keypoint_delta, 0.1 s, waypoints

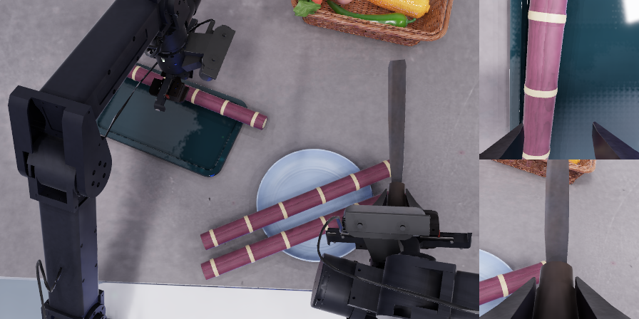R 166 674 200, 22 49 84, 97 -23 -11, 26. L -154 769 441, -1 100 1, -31 1 -95, 44. Camera 852, -7 93 36, 100 7 0

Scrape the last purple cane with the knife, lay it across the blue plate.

R504499500531488500481498506 L486502514495498494507501499
